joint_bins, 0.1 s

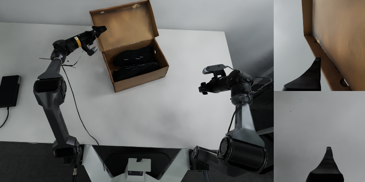R joints -14 78 -62 15 62 -33, 304 -327 170, 30 8 -95, 24 -97 -1, 60. L joints 7 124 -100 85 -56 56, 586 213 214, 69 -71 -17, 33 51 -79, 86. Camera -48 8 882, 41 0 -91, 4 -100 2

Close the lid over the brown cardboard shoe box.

128 128 128 128 128 128 154 128 125 130 131 127 135 221
